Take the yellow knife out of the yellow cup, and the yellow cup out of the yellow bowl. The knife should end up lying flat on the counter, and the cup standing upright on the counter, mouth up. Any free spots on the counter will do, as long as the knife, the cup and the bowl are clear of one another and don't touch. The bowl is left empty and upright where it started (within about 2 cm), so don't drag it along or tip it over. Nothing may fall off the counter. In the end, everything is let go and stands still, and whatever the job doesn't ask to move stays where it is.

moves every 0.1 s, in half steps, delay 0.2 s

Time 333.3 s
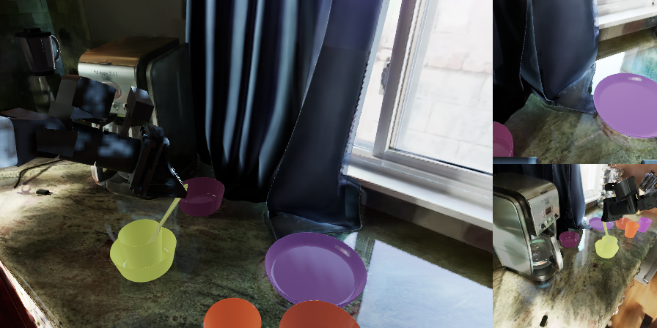C527 R475573377584543533537499407017

R481488488490496526490
R463546475482496527490
R471546488489496522490
R480524501498496514490
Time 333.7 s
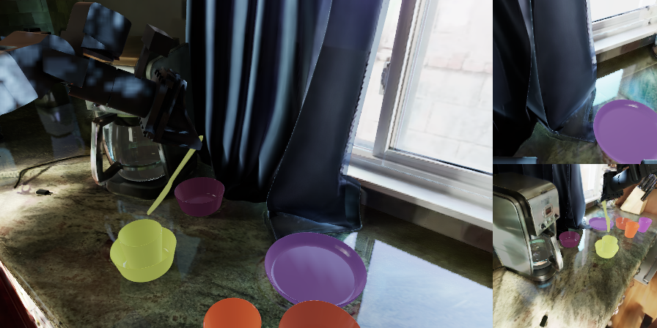C527 R481556378582547533537501407017

R485508508505498510490
R489500509506498505490
R495494509506500502490
R498490509
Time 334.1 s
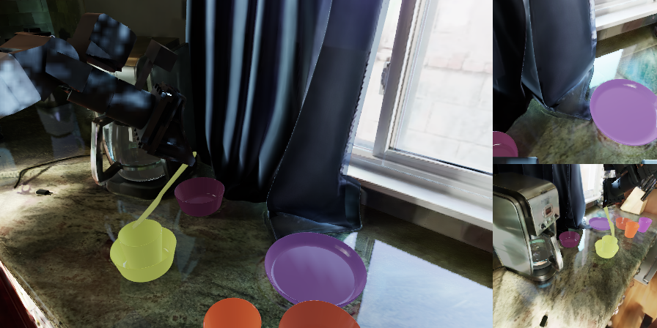C527 R478561377578555531538498408017

R499486507
R499488504
R499490501
R499494501
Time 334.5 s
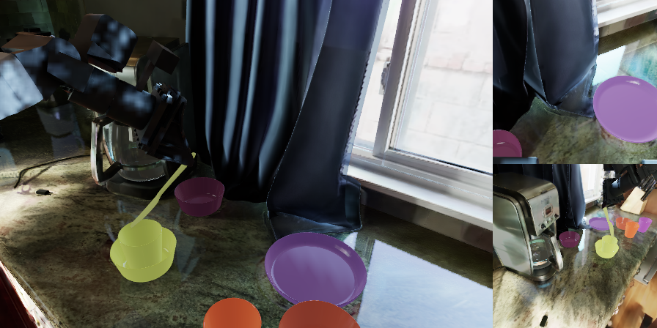C527 R478562377577555532538500407017

R499494501
R499494501
R499494501
R499494501
R500494500
R503494500
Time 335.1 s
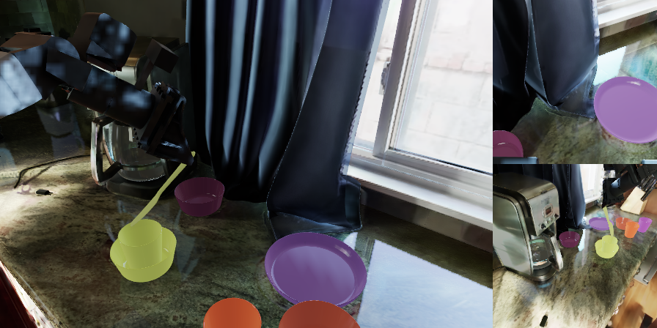C527 R478561378577555532538500408017

R503494500
R503494500
R503494500
R510500471496500507490
R516506442494500516490
R519518418489500525490
R522532397485500532490
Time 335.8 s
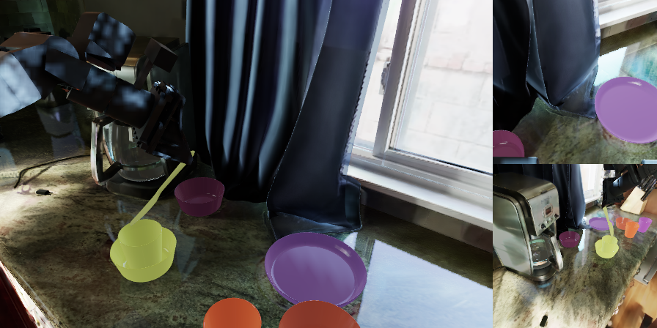C527 R477561377577555533539501408017

R514530400485498532490
R499536411484496534490
R491546420484492536490
R485542436485492535490
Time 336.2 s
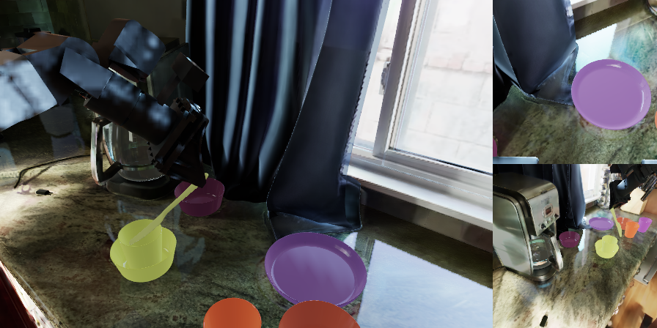C527 R484566365570566526534501406017

R484560446485492535490
R487578454484494536490
R489594461481494537490
R487616467477494541490
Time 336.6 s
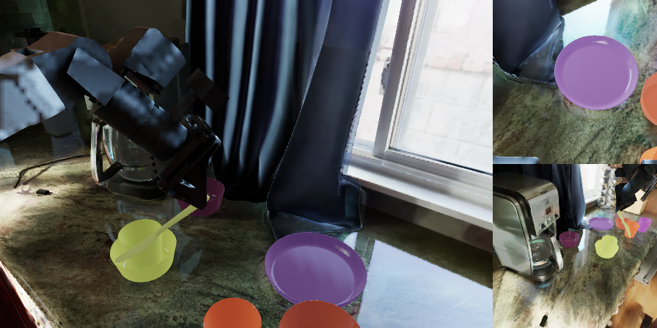C527 R485570356561575524535502406017

R486632474476494543490
R483632477477494541490
R482632478478496542490
R483624480481496539490
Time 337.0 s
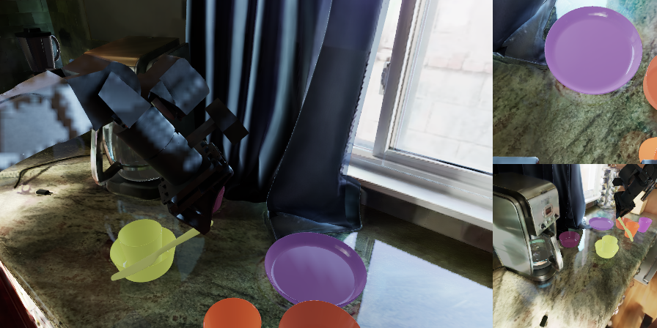C527 R485581354551584520535501406017

R485614481482498535490
R485586481485498529490
R483576480487498526490
R483568480489498525490
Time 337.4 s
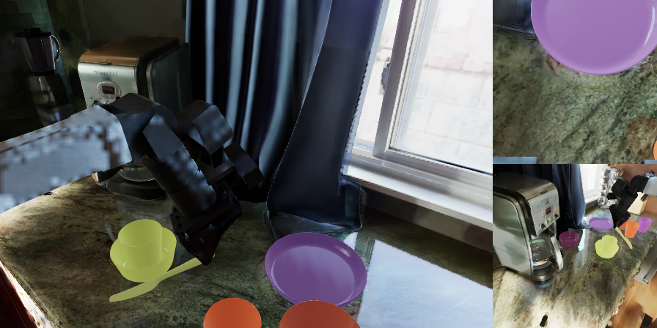C527 R485596353539591515536500407017

R488562481490498523490
R487566478489498522490
R487558478488498519490
R489548479490498518490
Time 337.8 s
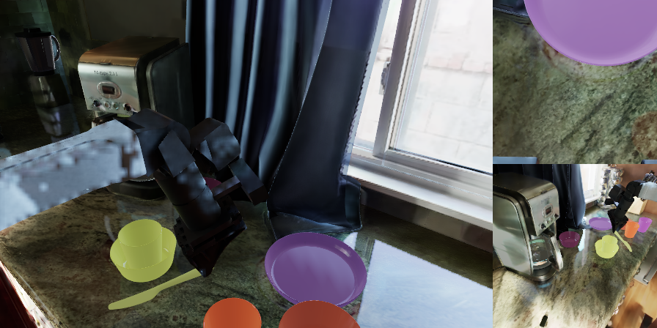C527 R484602353533593513536500407017

R488544481491498516490
R488548481490498518490
R489548479490498518490
R489544479491498516490
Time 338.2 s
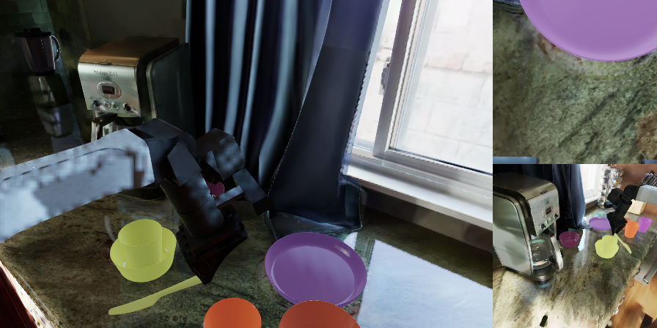C527 R484606353531594512536500407017

R489538479492498515490
R490532481494498513490
R490532481494498513490
R490532481494498513490
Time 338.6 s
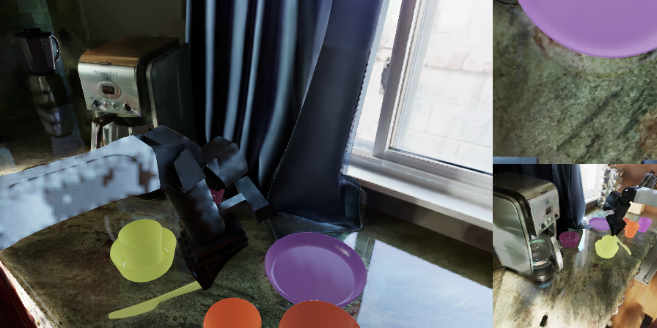C527 R484609353528595510536499407017

R490532481492498512490
R492532479492498512519
R492532479492498512519
R492532479492498512518
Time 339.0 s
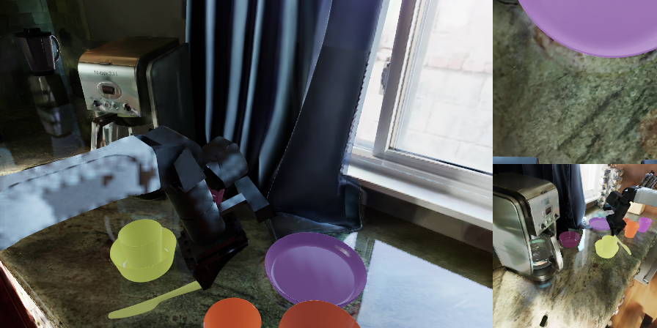C527 R484609353528595511536500407017

R490532481492500512500
R491524486494500510500
R491514492496500507500
R493502499
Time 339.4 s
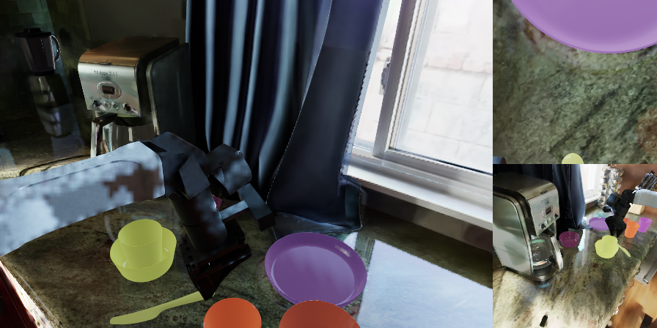C527 R484612351525596509536499407036

R497492500
R499492501
R501492501
R501492501
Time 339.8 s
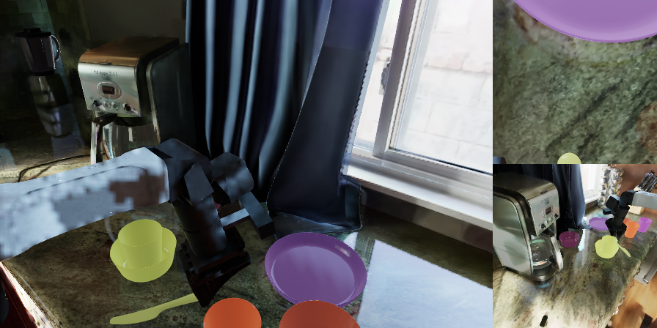C527 R482614350522597507536499407036

R501492501
R501492501
R501492501
R501492501
R501492501
R501492501
R501492501
R501494501
R499472501504496496500
R496450502507492493500
R480420501508486491500
R466390499512484489500
R449370497513482488500
R433366500513480488500
R417376504512478489500
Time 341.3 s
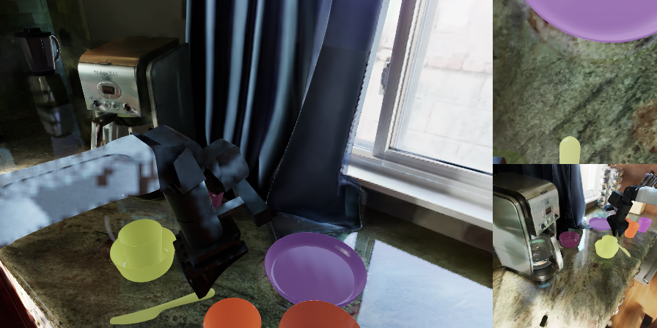C527 R481605350525596511540500408036

R410392505511476491500
R410426511509474492500
R419454513509474492500
R433474518509476492500
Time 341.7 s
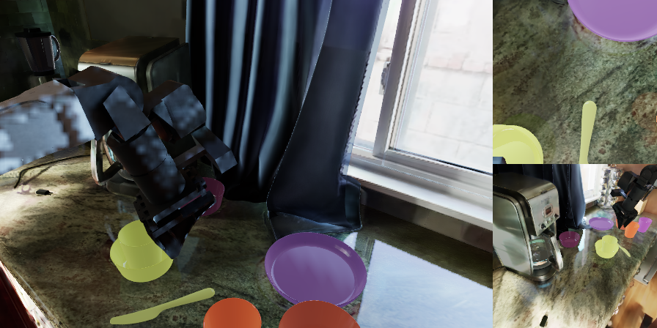C527 R470585351530593521549504413036

R459482525512482489500
R478488534516486488500
R486492533516488488500
R488494532516488488500
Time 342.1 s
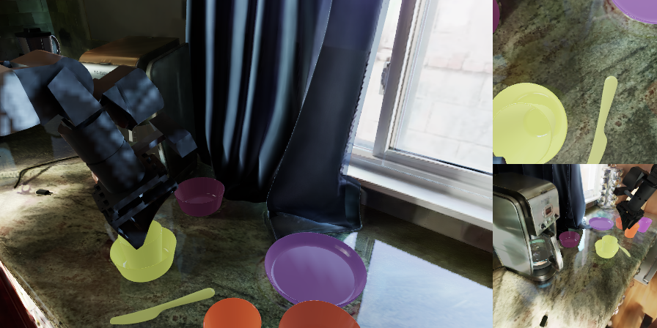C527 R459582350528593525558505418036

R489490533515488486500
R491488532515490486500
R495486530513492488500
R496488526513492488500
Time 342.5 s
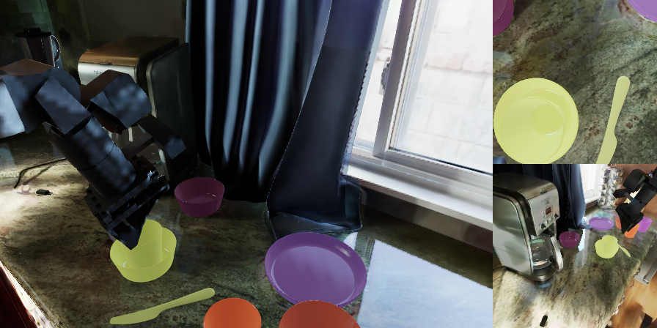C527 R455584352529591529562506422036

R494490524512492489500
R491490522511492491500
R496486520511494491500
R500484518511494491500
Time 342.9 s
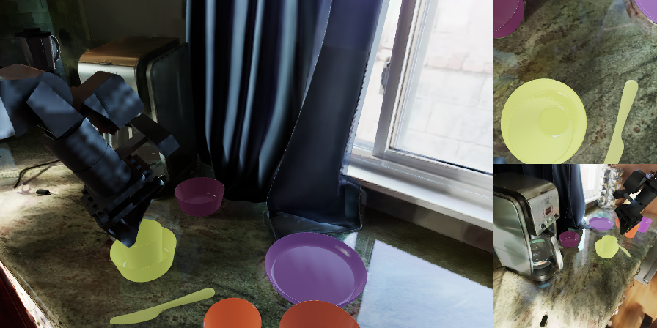C527 R454584354530590532564506423036

R502484515509496492500
R502484515508496494500
R501486514508496494500
R499486513507496495500
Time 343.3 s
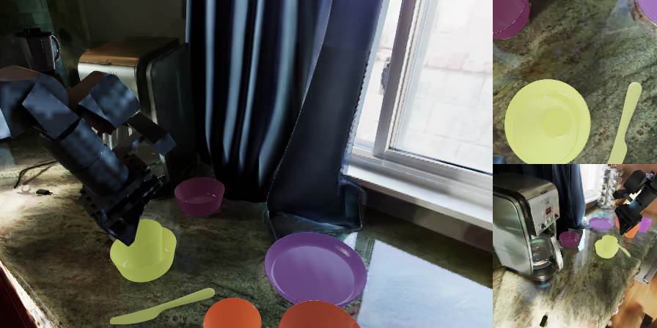C527 R453584355530589533565506424036

R499490510505498497500
R499496504
hold
hold
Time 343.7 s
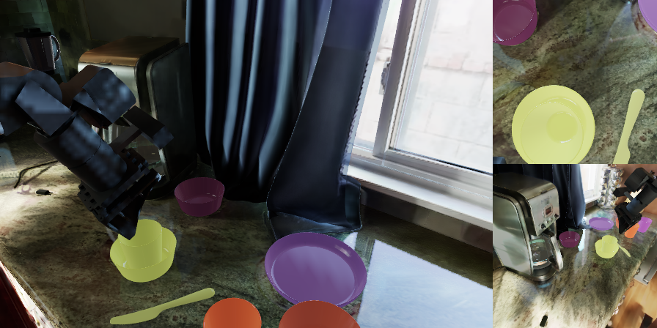C527 R453582357532587537566507425036

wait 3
R507512504
R516522509
R529546518
R541570526
R541584526
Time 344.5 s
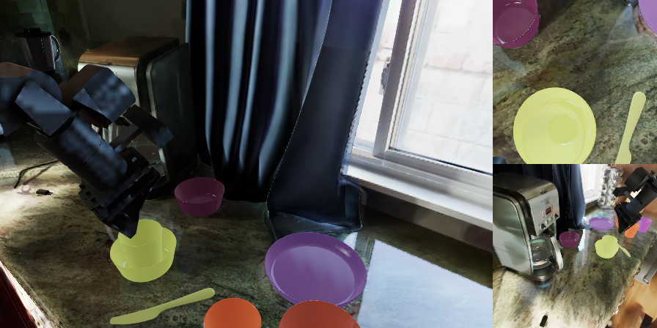C527 R454582357532587538566508426036

R540590527
R534580519
R531564517
R526550510
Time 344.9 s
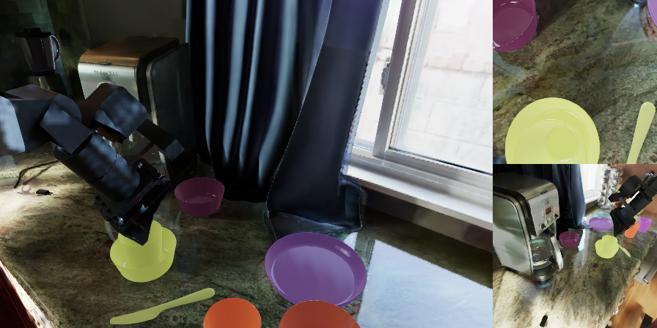C527 R457590361532586539567508426036

R523542507
R520540502495502503488
R516538500495502503488
R514540499493502505500
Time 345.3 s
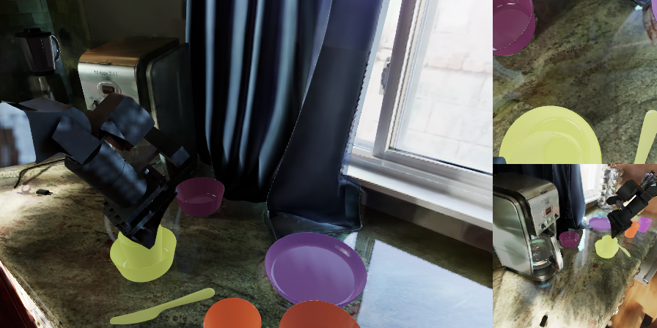C527 R458593362533586540567508426036

R514540496493502505500
R513538498493502505500
R511534497493502505500
R507524498495502503500
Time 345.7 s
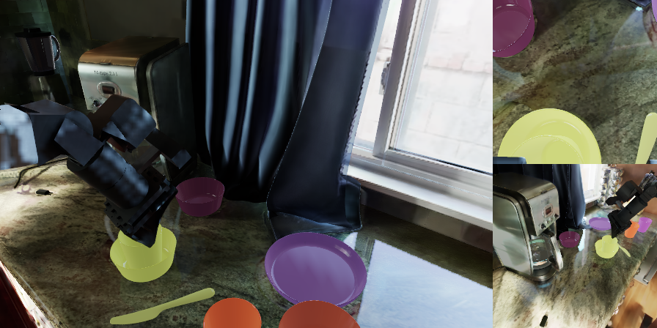C527 R459593363533585540567508427024

R501510499499500501475
R500498500500500500475
R500496500500500500490
R501494499
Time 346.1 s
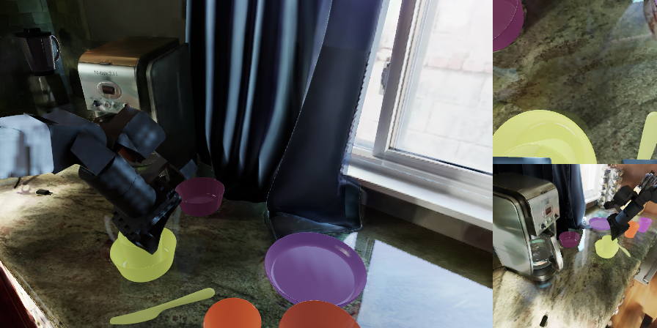C527 R460598362531587537567508426006

R501494499
R501494499
R501470499
R501444499
R500398500
R499368499
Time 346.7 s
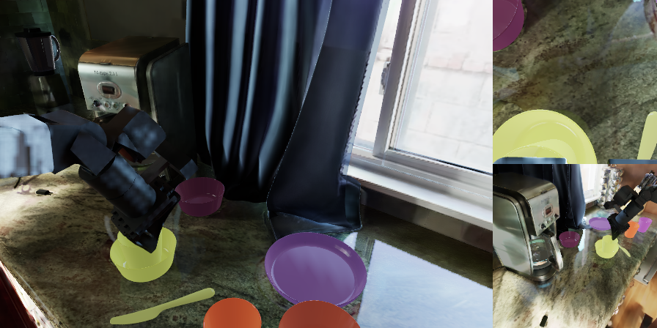C527 R460597362531587537567508426002

R492404491
R483458480492500506498
R474512469484500512498
R479524473484500512498
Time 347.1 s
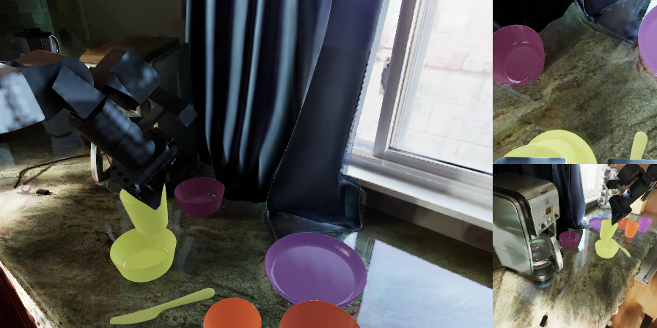C527 R464578367536582543567509426002

R486516482491500508498
R491508489493500505498
R493506493
R496504496
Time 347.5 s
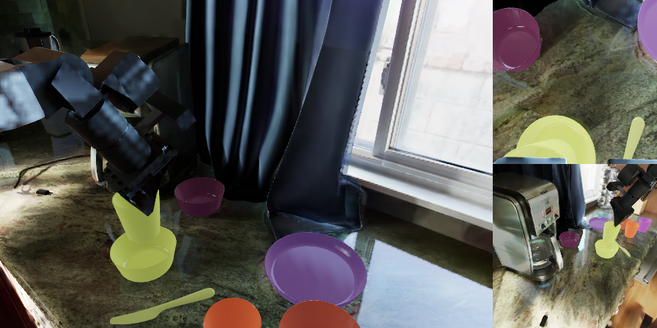C527 R461579363533586539567508426002

hold
hold
R502498504
R503496503
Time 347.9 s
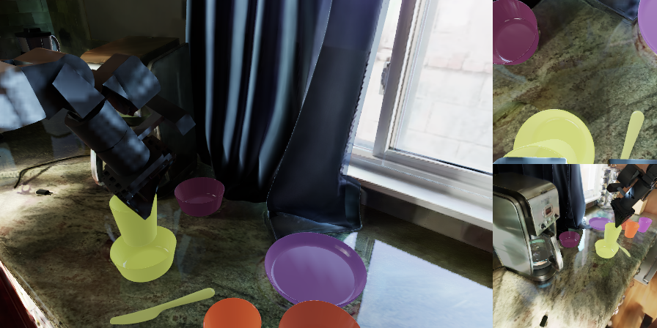C527 R460580362531588537567507426002

R503496503
R503494503
R503494503
R501494501
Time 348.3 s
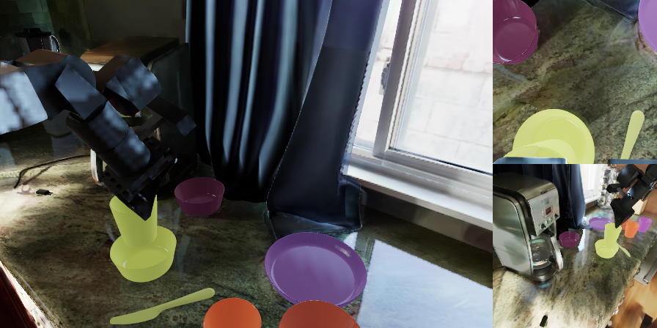C527 R460580362531588537567507426002

R501496501
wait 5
R478494507501496499498
R456492514501490499498
R432486522501484499498
R410482527501478501498
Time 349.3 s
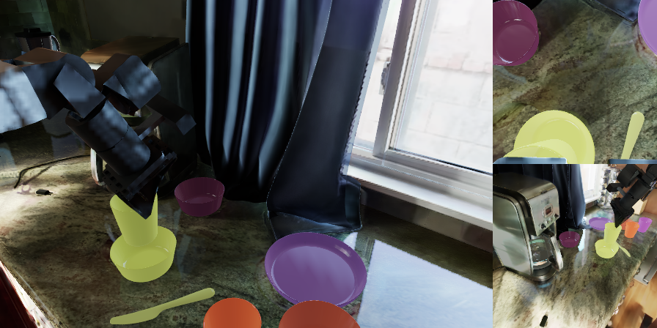C527 R460580362531587537567508426002

R411472522503480500498
R409466513504482498498
R408462507504482498498
R412464502503484500498
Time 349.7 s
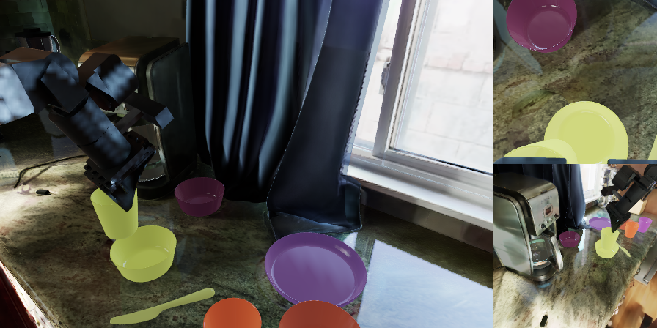C527 R449580369526588540575507434002

R410480505503482500498
R411498504501482501498
R422504500503486500498
R449524506507490498498
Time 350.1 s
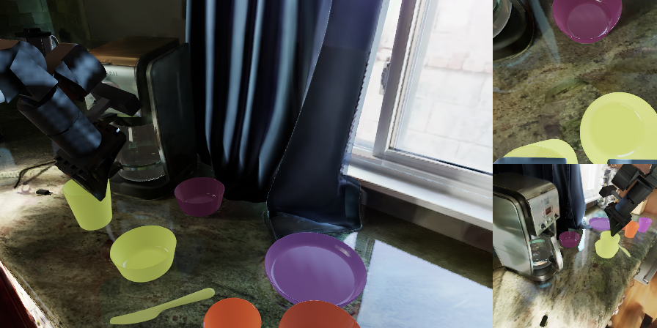C527 R436579373522588542582507443002

R475542507511496497498
R489546506512498495498
R495546512515498495498
R498540520518498495498
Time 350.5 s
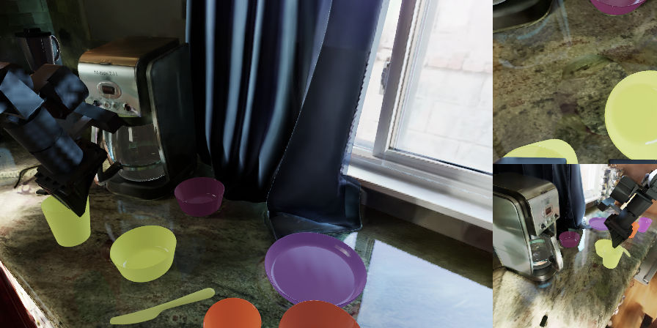C527 R427588371517591539585506448002

R498524520519498493498
R498510520519498493498
R500494518519498493498
R498494511515498495498
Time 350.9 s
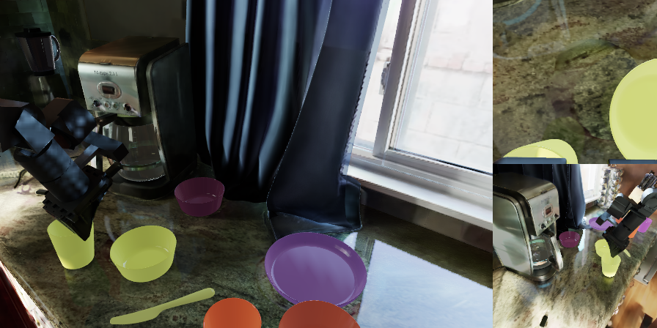C527 R427599371517591538585506448002

R495494506511498497498
R493496502508498497498
R491496498505498497498
R491496495
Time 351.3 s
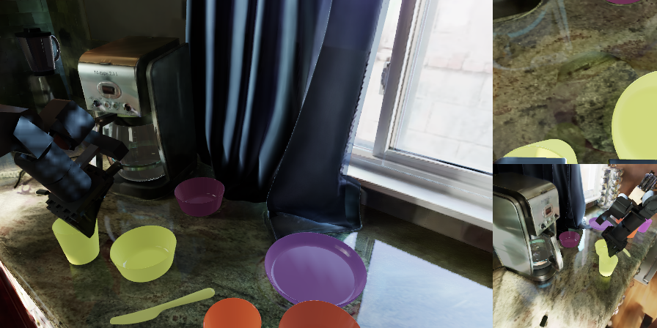C527 R428599373518589543585507449002

R490496494504498498528
R490496494504498498528
R490496494504498498523
R491490498504498498500
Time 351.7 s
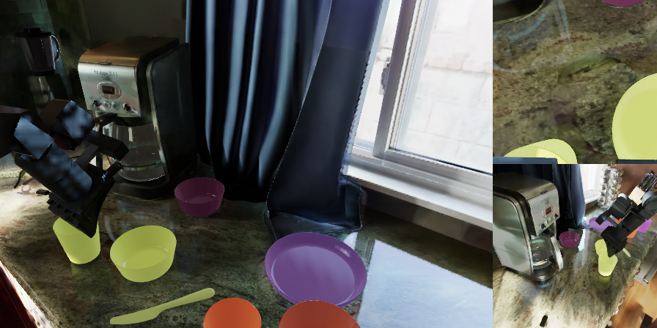C527 R428599373518588543585507449018

R497484503507498498500
R500486506507500498500
R501494501
R498484496
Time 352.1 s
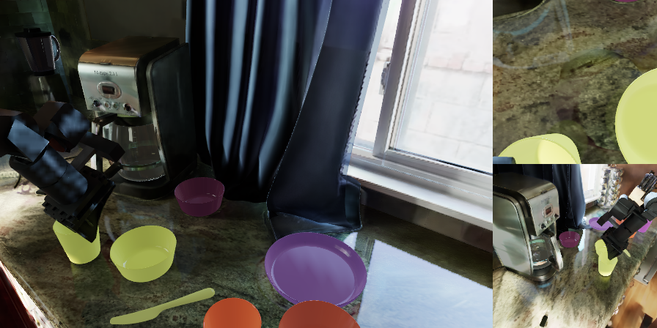C527 R427599373519588544586507449030

R497470492
R492440482497500500515
R486412474497500500515
R476400460499500501536
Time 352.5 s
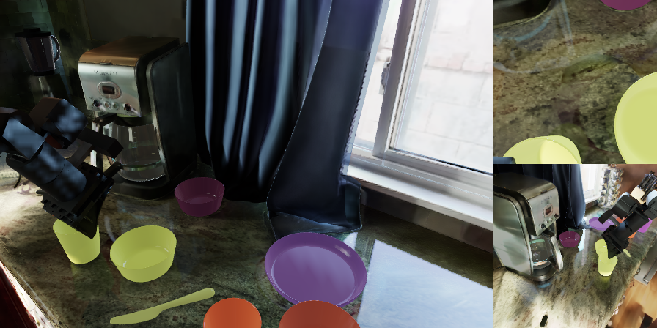C527 R427597373519587546586508450034

R468402442496500502527
R471438445493500505516
R481470459490502505500
R490496475490502505500
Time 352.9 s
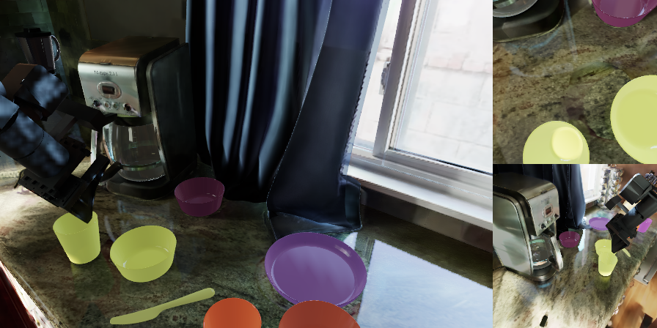C527 R425584371520585549587508451076

R493506483489502503500
R495504488492502503500
R495504490492502503500
R498502493495502503500
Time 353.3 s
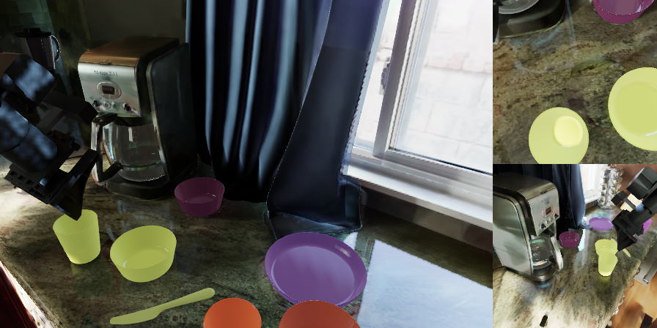C527 R423580367519585548587508451074

hold
R500504500
R500508503
R502508504
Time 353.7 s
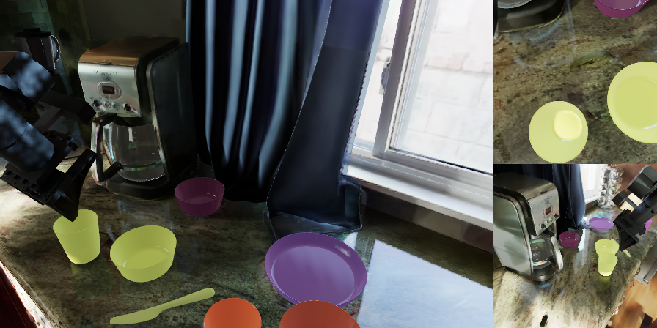C527 R423579365519586547587508451074

R502506504
R502506504
R502506504
R500504503
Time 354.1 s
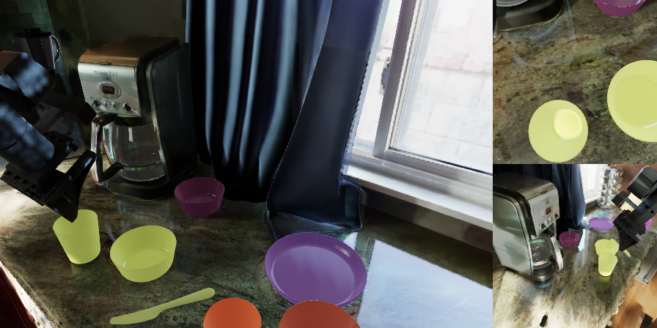C527 R423580365518587546586508450074

hold
hold
hold
hold
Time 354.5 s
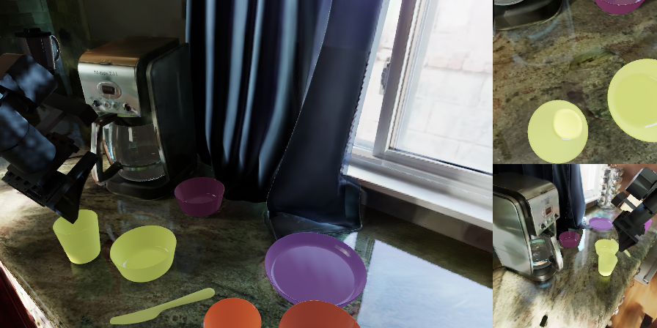C527 R423580365518587546586508450074

hold
hold
hold
hold
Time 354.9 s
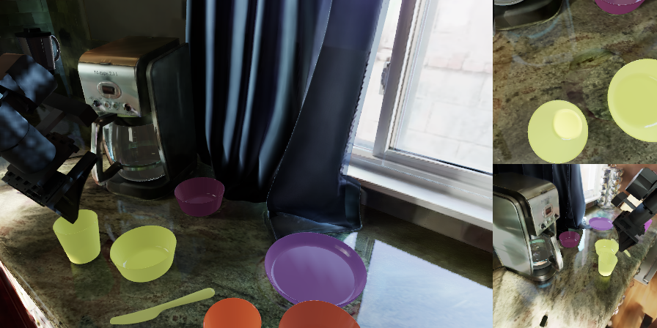C527 R423580365518587546586508450074

hold
hold
hold
hold
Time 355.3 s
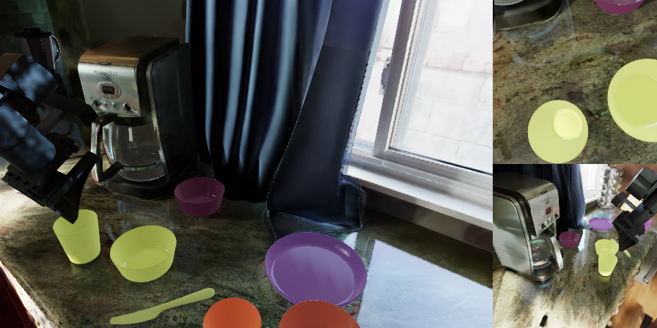C527 R423580365518587546586508450074

hold
hold
hold
hold
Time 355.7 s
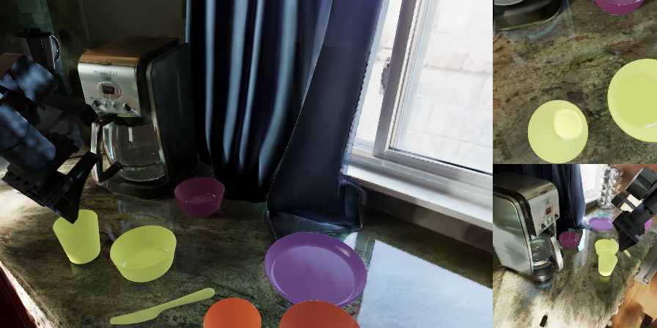C527 R423580365518587546586508450074

done
